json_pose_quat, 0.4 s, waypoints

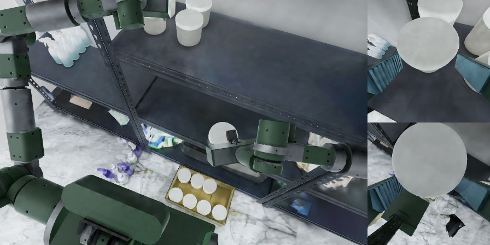R 334 -141 948, 45 26 -85, 49 -87 0, 84. L 629 227 1119, 66 19 -73, 26 -96 -1, 86. Camera 37 -109 1578, 46 17 -87, 34 -94 0
{"right": {"position": [0.334, -0.141, 0.948], "rotation": [0.070, -0.931, -0.245, -0.262], "gripper": 0.084}, "left": {"position": [0.629, 0.227, 1.119], "rotation": [0.055, -0.922, -0.121, -0.364], "gripper": 0.086}}

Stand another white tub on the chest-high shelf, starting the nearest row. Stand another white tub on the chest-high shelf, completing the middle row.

{"right": {"position": [0.343, -0.071, 1.078], "rotation": [0.079, -0.919, -0.237, -0.304], "gripper": 0.045}, "left": {"position": [0.499, 0.216, 1.135], "rotation": [0.031, -0.919, -0.070, -0.386]}}
